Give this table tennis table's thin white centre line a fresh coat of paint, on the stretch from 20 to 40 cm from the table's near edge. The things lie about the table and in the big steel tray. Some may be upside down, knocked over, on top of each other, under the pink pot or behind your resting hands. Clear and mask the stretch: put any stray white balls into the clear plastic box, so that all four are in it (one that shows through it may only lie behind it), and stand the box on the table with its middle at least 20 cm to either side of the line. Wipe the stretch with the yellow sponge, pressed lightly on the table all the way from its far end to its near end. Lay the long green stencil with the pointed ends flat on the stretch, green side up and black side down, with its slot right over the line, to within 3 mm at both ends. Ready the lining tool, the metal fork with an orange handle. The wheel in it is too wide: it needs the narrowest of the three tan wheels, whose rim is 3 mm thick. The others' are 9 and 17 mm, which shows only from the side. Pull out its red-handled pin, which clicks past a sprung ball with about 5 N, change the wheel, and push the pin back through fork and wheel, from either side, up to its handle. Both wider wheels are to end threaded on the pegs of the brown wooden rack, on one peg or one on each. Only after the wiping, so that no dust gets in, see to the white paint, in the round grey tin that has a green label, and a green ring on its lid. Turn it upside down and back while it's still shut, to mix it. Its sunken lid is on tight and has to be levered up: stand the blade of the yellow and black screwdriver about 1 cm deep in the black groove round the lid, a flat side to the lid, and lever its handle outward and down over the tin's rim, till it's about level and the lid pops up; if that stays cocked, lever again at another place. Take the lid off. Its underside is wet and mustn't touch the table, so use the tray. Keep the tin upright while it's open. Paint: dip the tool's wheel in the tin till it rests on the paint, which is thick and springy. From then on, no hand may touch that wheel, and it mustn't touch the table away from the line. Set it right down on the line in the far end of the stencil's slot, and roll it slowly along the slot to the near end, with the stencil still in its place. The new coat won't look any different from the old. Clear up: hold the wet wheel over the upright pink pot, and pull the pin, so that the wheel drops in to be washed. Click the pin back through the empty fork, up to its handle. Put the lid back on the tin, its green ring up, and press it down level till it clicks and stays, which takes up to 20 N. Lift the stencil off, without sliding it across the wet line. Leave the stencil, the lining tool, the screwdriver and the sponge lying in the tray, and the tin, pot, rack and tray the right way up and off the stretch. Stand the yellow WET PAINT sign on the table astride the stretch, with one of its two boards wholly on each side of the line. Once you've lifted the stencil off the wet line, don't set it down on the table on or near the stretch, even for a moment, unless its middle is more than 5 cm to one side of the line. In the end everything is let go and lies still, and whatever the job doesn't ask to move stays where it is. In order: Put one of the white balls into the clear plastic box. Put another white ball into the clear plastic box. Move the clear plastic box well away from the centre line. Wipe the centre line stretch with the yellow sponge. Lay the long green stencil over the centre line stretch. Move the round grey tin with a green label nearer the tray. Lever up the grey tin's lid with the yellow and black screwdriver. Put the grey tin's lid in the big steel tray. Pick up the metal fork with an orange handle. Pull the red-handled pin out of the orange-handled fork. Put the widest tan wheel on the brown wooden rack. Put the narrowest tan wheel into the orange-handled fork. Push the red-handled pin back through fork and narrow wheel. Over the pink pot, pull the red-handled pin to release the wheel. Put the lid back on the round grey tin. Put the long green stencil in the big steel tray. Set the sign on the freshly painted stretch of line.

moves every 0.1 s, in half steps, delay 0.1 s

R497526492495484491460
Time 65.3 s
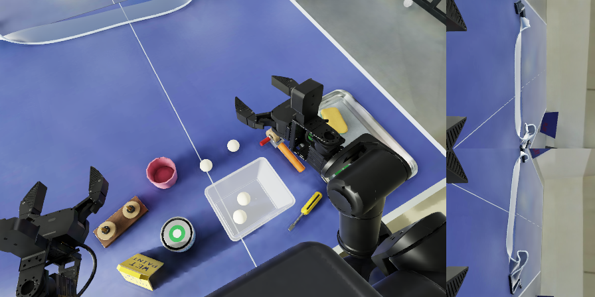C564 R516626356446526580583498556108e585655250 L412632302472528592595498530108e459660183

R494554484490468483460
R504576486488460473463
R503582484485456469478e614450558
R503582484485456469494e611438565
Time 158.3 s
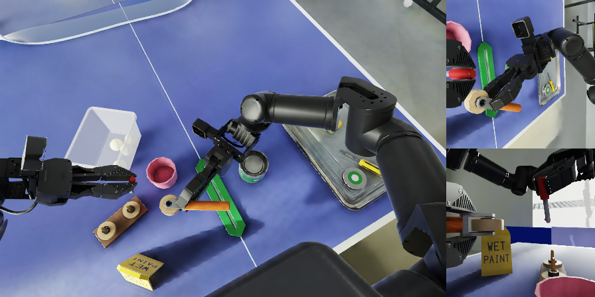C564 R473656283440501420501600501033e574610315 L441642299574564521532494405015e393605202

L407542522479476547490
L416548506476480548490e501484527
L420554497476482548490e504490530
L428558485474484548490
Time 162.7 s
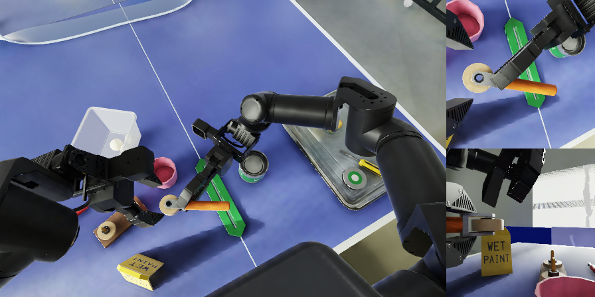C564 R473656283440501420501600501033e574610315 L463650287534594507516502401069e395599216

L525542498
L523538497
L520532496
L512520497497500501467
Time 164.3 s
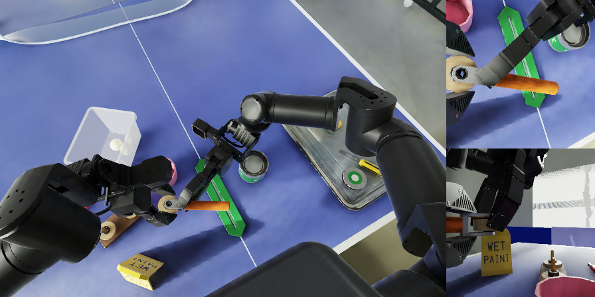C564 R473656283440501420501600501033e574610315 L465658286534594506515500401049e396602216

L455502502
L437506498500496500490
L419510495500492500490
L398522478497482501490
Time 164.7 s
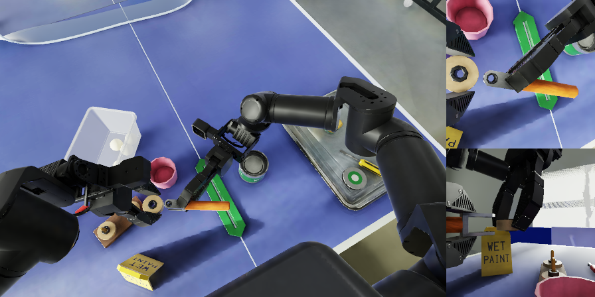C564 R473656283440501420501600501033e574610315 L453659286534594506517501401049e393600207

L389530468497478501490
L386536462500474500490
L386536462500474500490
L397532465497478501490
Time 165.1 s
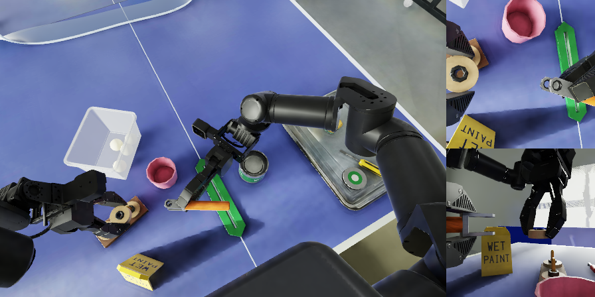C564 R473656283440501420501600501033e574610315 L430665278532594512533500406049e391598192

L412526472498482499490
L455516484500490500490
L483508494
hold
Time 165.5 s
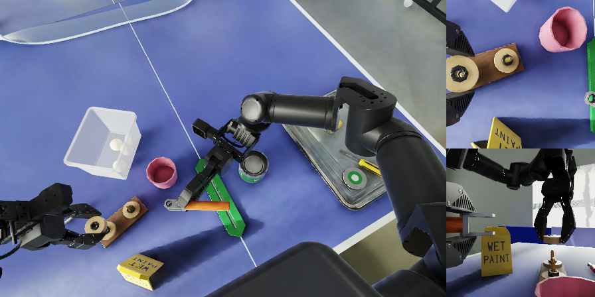C564 R473656283440501420501600501033e574610315 L419668275531594514541500409049e391596184

hold
hold
L499514497
L497526497
L497530497
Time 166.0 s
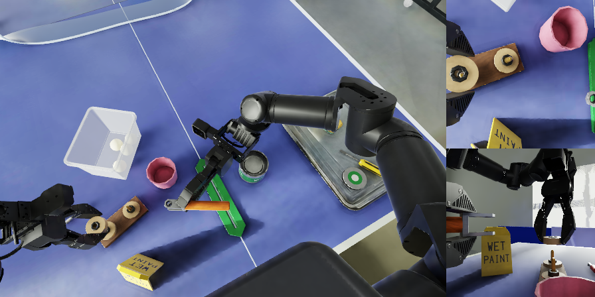C564 R473656283440501420501600501033e574610315 L419670275531594514541500409049e391596184

L497530497
L501536498
L501542498
L501528498
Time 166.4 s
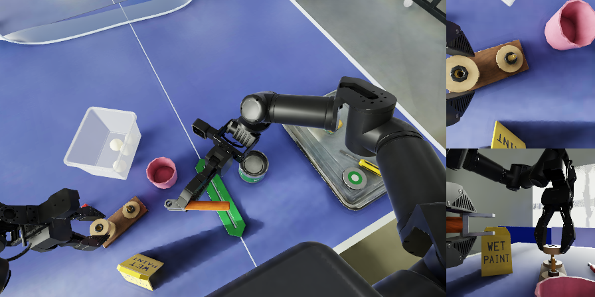C564 R473656283440501420501600501033e574610315 L418677275530594514541500409049e391598184

L500510500
hold
hold
hold
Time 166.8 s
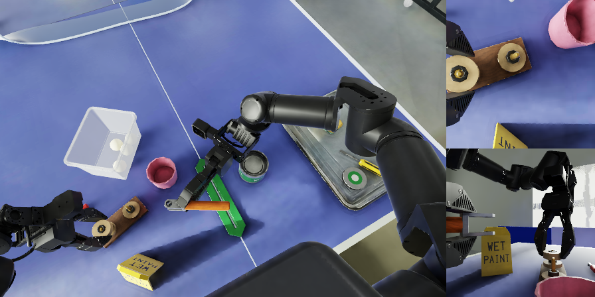C564 R473656283440501420501600501033e574610315 L418679274531594513541500409049e391599185

L500498500500500500518
L500500500500500500518
L500500500500500500515
L500500500500500500506
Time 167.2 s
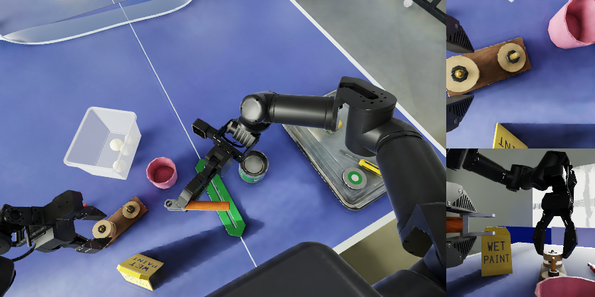C564 R473656283440501420501600501033e574610315 L418679275531594513541500409064e391599185

hold
hold
hold
L498474499
L496450498
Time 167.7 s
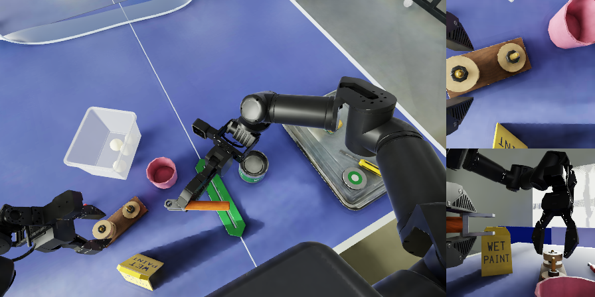C564 R473656283440501420501600501033e574610315 L419678274531594513540499409065e391598185

L503430512
L516424523
L546462549501504503505
L569502570502504505505
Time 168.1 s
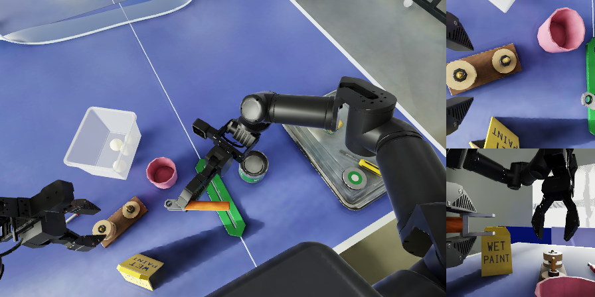C564 R473656283440501420501600501033e574610315 L421667277530594513541499409066e391597187

L571520562499504502500
L553516548499504502500
L523510526e508522532
L507504508e505514509
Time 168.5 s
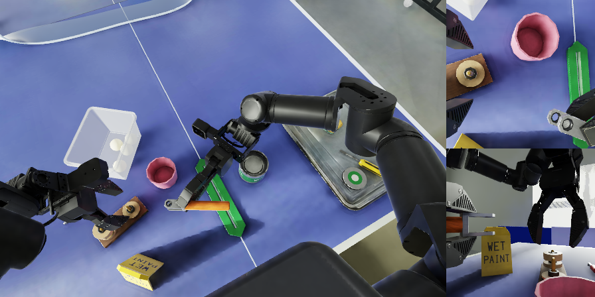C564 R473656283440501420501600501033e574610315 L433669289528595512538501407070e392602201

hold
hold
hold
L500520500
L500540500
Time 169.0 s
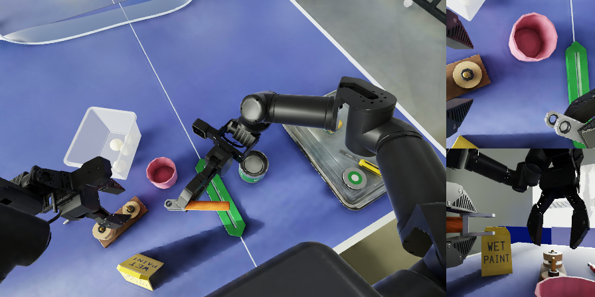C564 R473656283440501420501600501033e574610315 L433670289528595513538501408070e393604202

L503556497
L503560497
L502556496
L500548496
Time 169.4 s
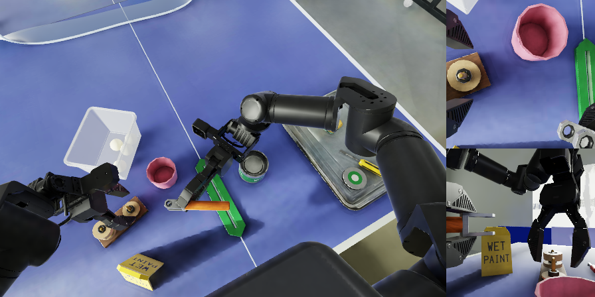C564 R473656283440501420501600501033e574610315 L433681290528595513538501408070e394607202

L501526498500500500466
L501510498500500500466
L500502500500500500473
L500500500500500500488
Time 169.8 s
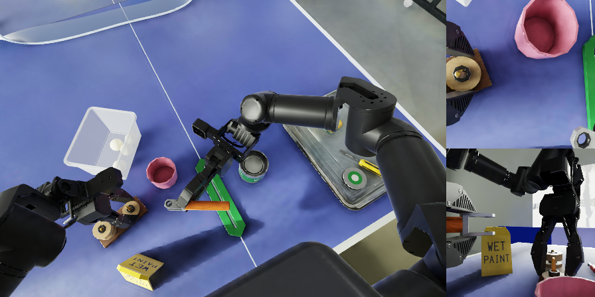C564 R473656283440501420501600501033e574610315 L433684289528595512539501408048e394608202

L500500500500500500488
L500500500500500500488
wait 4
L500472500
L500442500
L507416503502504501490
L514410502502510501490
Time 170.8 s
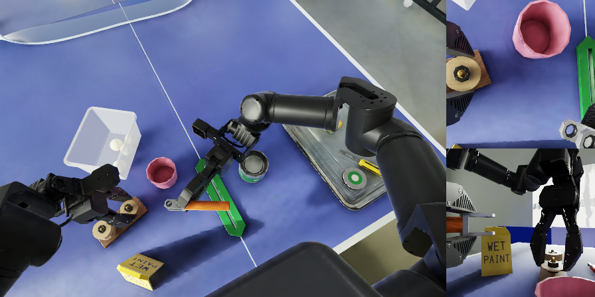C564 R473656283440501420501600501033e574610315 L433675289528595511538500407048e393605203

L550418496503532499490
L578430491503552499490
L592444491502554501490
L585452492502548501490
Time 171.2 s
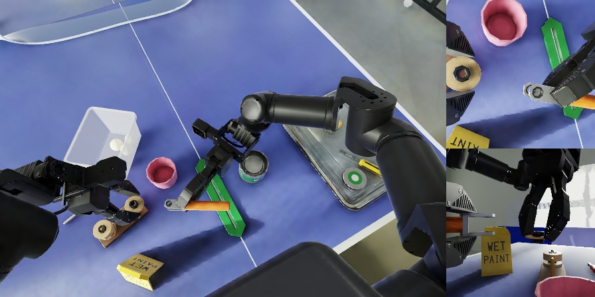C564 R473656283440501420501600501033e574610315 L444662287531595504514500401048e393602207

L570470494500528500490
L557488499500510500490
L531498499
L512500499
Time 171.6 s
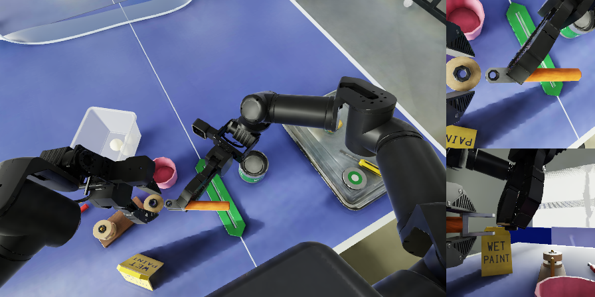C564 R473656283440501420501600501033e574610315 L458657286531595499496500400048e395601215

hold
hold
L505500498
L512500499503500499490
L512500499
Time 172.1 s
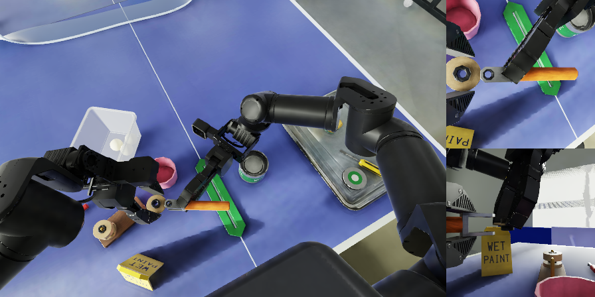C564 R473656283440501420501600501033e574610315 L459657286531595500497501400048e395601216

L512500497
L515498500
L515498500
L513498499
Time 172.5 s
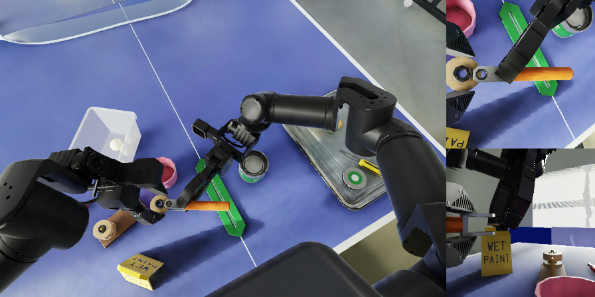C564 R473656283440501420501600501033e574610315 L462657286532595500497501400048e396602217

L514500498
L514500498
L514500498
L516500498
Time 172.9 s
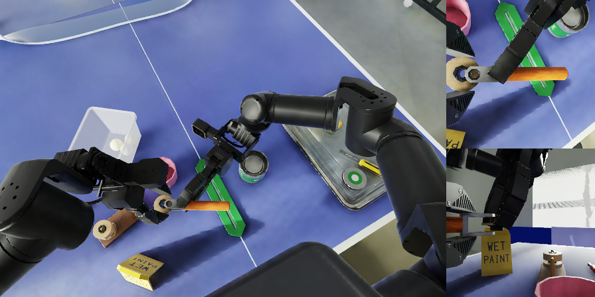C564 R473656283440501420501600501033e574610315 L464657286532595500497501400048e396602218

L513500499
L513500499
L516500498
L514500498
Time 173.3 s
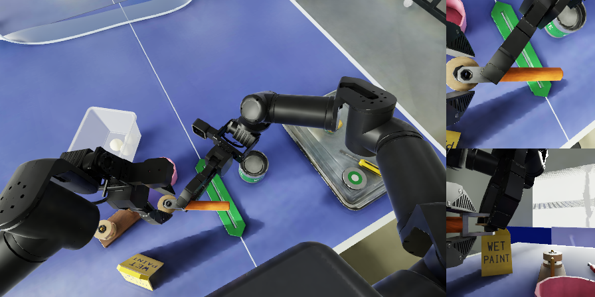C564 R473656283440501420501600501033e574610315 L466657286532595500497501400048e397602220

L507500499
hold
hold
hold
L501500498501500498518
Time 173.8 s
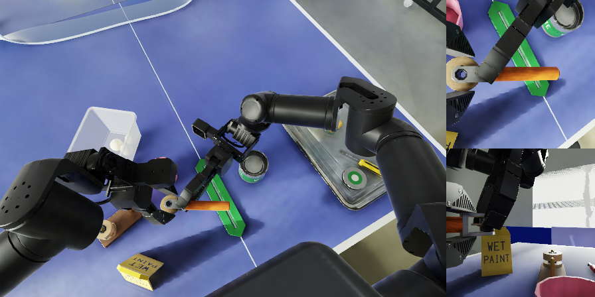C564 R473656283440501420501600501033e574610315 L467657286532595500497501400048e397603220

L501500498501500498518
L500500500500500500515
L500498500500500500507
hold
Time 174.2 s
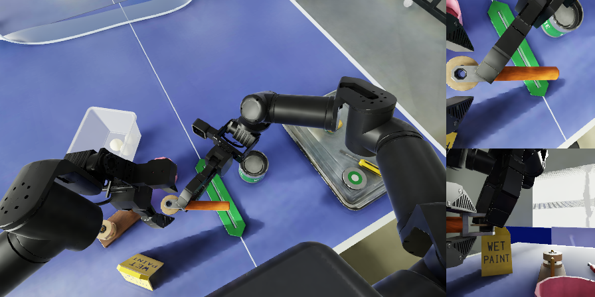C564 R473656283440501420501600501033e574610315 L468657286532595500497502400065e397603220

hold
hold
L485476500
L469450501
L434456510499490506472
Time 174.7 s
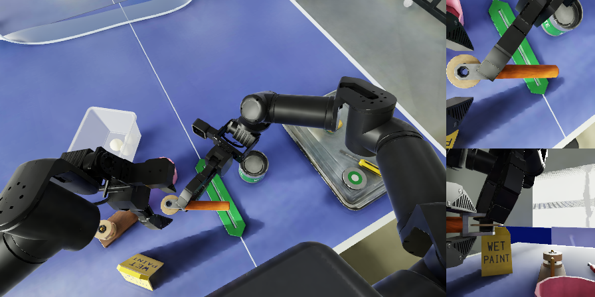C564 R473656283440501420501600501033e574610315 L465653285532595499496501400066e396601218

L407476511499480513472
L388514509494468519478
L382540509489462524492
L379554505489462524500
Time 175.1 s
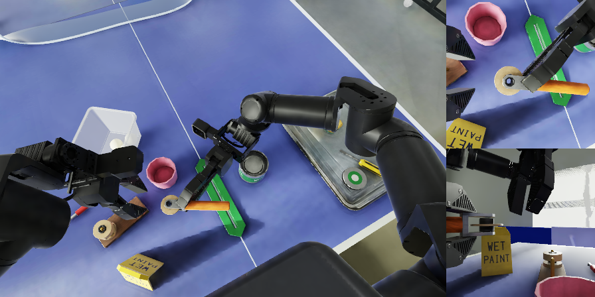C564 R473656283440501420501600501033e574610315 L444654288520598501517498401039e394597214

L379554505489462524500
L379554505489460524500
L381554506489460524500e501486512
L381554506489462524500e504488520
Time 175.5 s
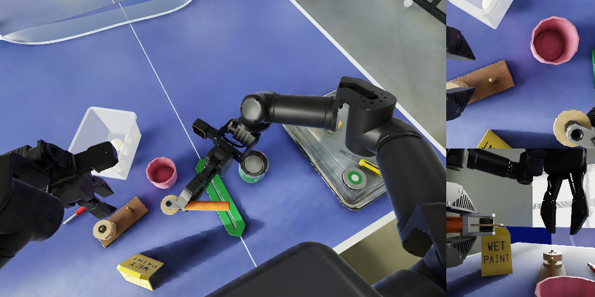C564 R473656283440501420501600501033e574610315 L422663289505600499540497409039e394596213

L377552506489462526500
L386550506489464524500
L397546504491466520500
L442528502495482511500
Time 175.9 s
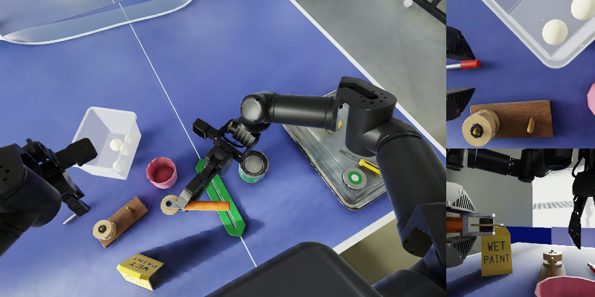C564 R473656283440501420501600501033e574610315 L397674291489599490565500424039e395595218

L481512498497494503500
hold
hold
hold
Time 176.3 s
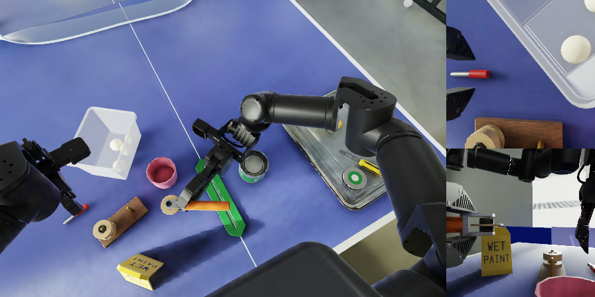C564 R473656283440501420501600501033e574610315 L394675290488599489567500426039e396596220

hold
L498528499
L496554498
L499566493
L498560495
L499534497500500500467
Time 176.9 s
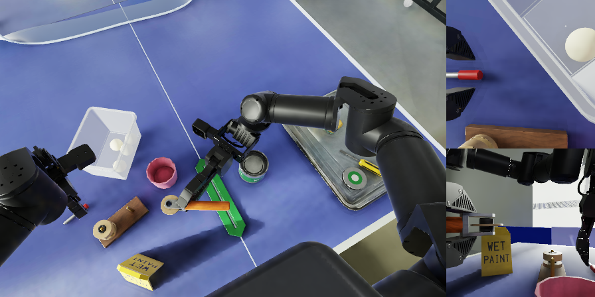C564 R473656283440501420501600501033e574610315 L393686290487599489567500426039e397600220

L501512498500500500467
L501500503500500500475
L502500501500500500492
L502500501500500500492
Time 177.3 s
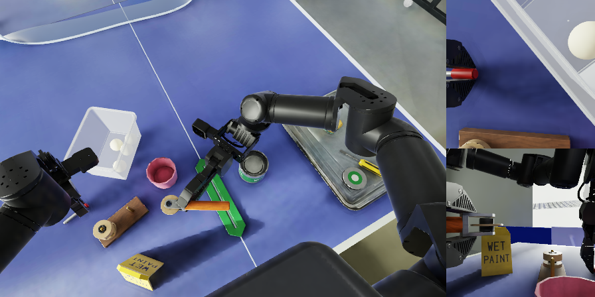C564 R473656283440501420501600501033e574610315 L393688290488599488567500426014e397601220

L500500500500500500492
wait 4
L500474500
L500446500
L512416512510502493490
L528404521518506484490
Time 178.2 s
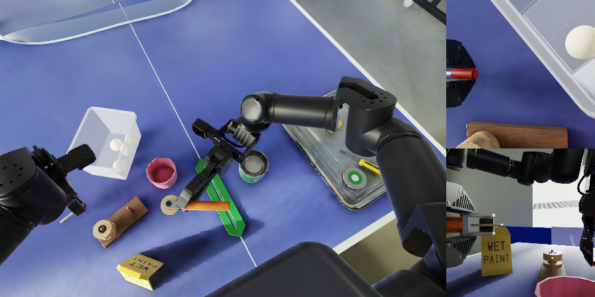C564 R473656283440501420501600501033e574610315 L395679290490599489567499425014e396599218

L552402536531510470490
L570406549539514463490
L575410547540514459490
L577412543540516459490
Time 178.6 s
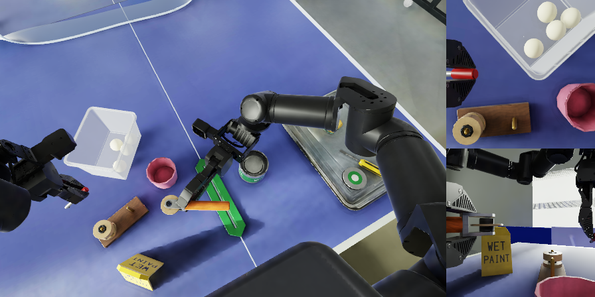C564 R473656283440501420501600501033e574610315 L409660298515598513560501420014e392596209

L579420529537516457490
L584426518534516454490
L589436502530518452490
L590442490528518453490
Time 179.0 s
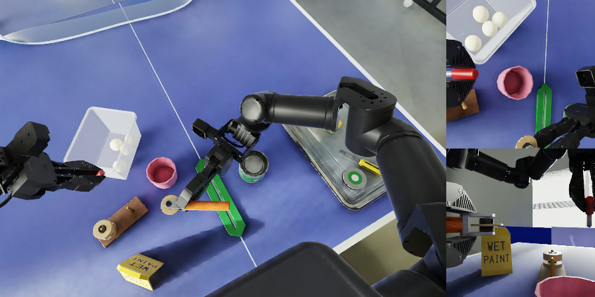C564 R473656283440501420501600501033e574610315 L424646302545584530551503414014e391598201

L596452473521520453490
L600458463519522452490
L603466456516522450490e509540469
L606470449514524449490e511546474
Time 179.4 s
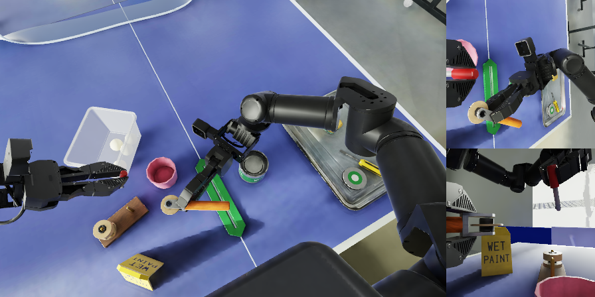C564 R473656283440501420501600501033e574610315 L448634296578554531537501407014e392604193

L604472448514524449490
L596474451514522454490
L562504469509514471490
L532532483504506486490
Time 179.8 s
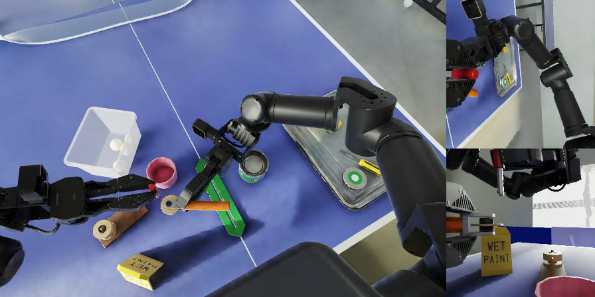C564 R473656283440501420501600501033e574610315 L466630287594524522522502403014e394611190

L509526495
L503510499
hold
hold
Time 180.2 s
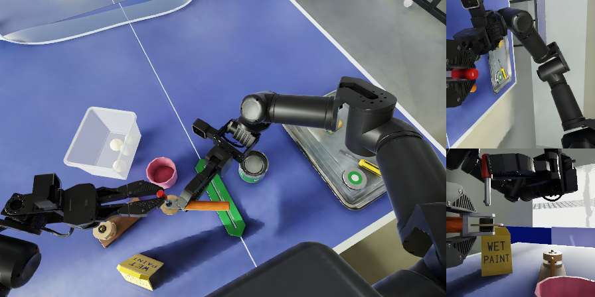C564 R473656283440501420501600501033e574610315 L467633286595523521522501402014e396614190

L498506499
L498512499
L498516499
L501516498
L501512498
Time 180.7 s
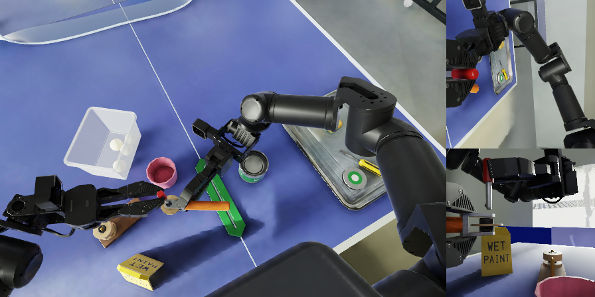C564 R473656283440501420501600501033e574610315 L467635286595523522522502403014e396615190

L501512498
L501514498
L501514498
L501518498
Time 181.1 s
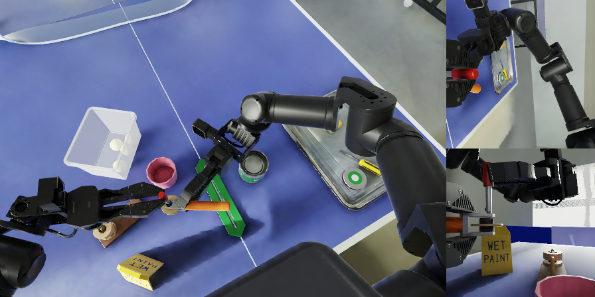C564 R473656283440501420501600501033e574610315 L467637286595522522522502402014e396616190

R498496499 L501522498
R498494499 L501522498
R498492499 L499524497
R496490498 L499528497
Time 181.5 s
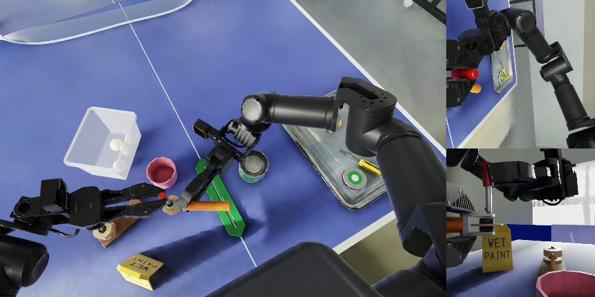C564 R474658284440503420502600502033e574610315 L467638286595521522522503402014e397617191

R496488498 L499530497
R495486498 L499532497495500502490
R495482498 L497534497494500504490
R493480497 L497534497494498504490
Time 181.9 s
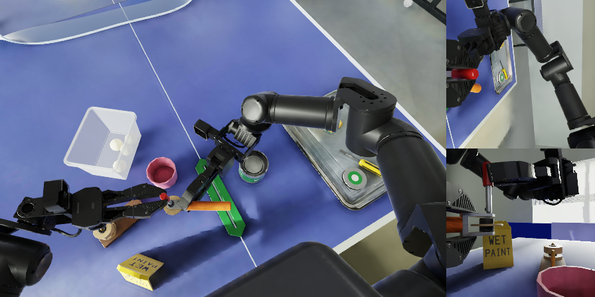C564 R474659284440504420503600503033e574610315 L467639286596520521521503402014e397618191

R493478497496500505490 L497536497494498504490
R493476497496500505490 L500500500500500500490
R493474497495500506490 L500500500
R491474496495500506490
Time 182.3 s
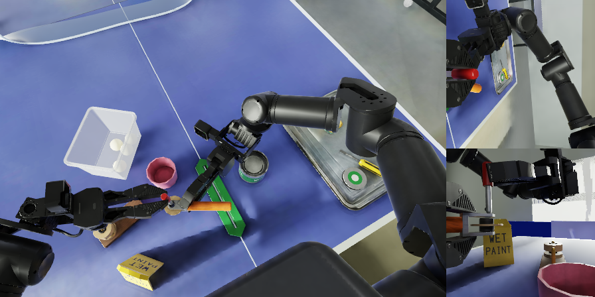C564 R474659284440504420503600502033e574611315 L468639287596520521521504402014e397618191

R493480497 L498510499
R493480497 L498510499
R493480497 L497500497
R493480497 L495490496
R494484495 L494482495
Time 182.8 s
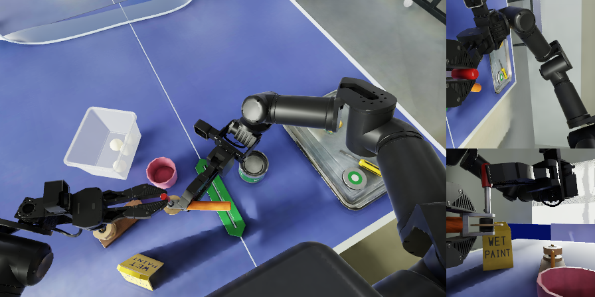C564 R474657284439501420501600501033e574610315 L467639286596520521521504402014e397618191

L495474496
R502508501 L497482497
R502508501 L498492499
R502508501
